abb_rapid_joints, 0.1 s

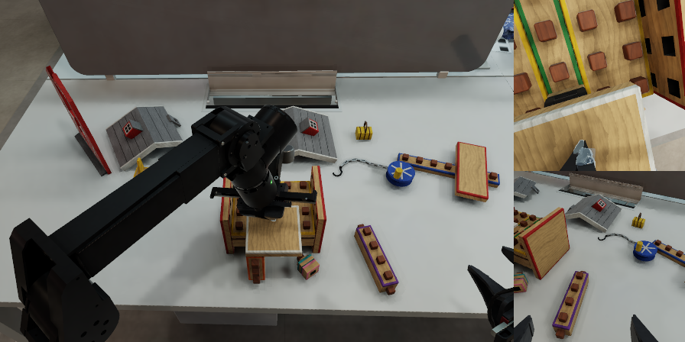R joints -40 39 35 -35 -62 -36, 239 -301 214, 84 44 -31, 46 -89 -1, 60. L joints -38 124 119 -71 5 -26, 365 -2 141, 14 -24 -96, -24 -95 20, 0. Camera -1 -1 701, 64 4 -77, 2 -100 -3
T_ROB_R: MoveAbsJ [-40.1,39.1,34.5,-34.5,-61.5,-35.8], vmax, fine, tool0;
T_ROB_R: g_MoveTo 59.9;
T_ROB_L: MoveAbsJ [-38.0,123.6,119.3,-70.8,5.4,-25.9], vmax, fine, tool0;
T_ROB_L: g_MoveTo 0.0;

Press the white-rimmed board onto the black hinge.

T_ROB_R: g_MoveTo 60.2;
T_ROB_L: MoveAbsJ [-38.0,123.7,125.0,-74.9,5.3,-25.9], vmax, fine, tool0;
